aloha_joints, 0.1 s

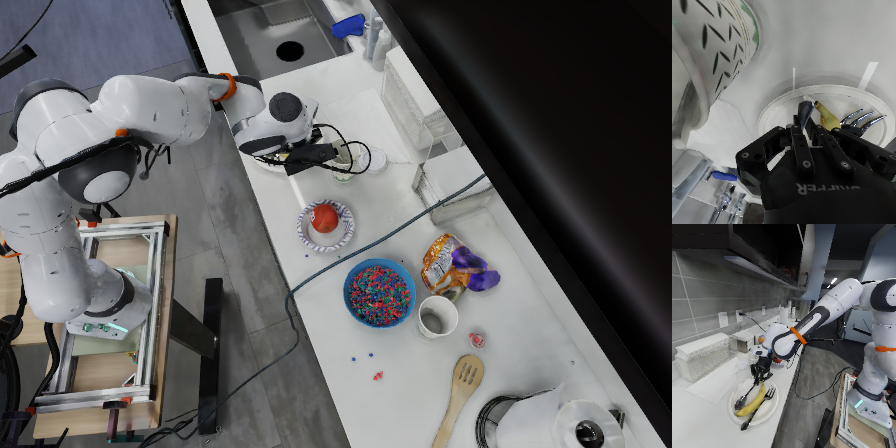R joints 21 21 15 -121 23 154 -92, 499 400 35, 5 36 -93, -96 -25 -15, 15. Camera 553 -354 1067, 2 44 -90, 100 -7 -1
[0.365, 0.361, 0.268, -2.110, 0.395, 2.691, -1.602, 0.17]

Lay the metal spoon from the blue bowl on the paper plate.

[0.339, 0.375, 0.294, -2.103, 0.440, 2.722, -1.655, 0.00]
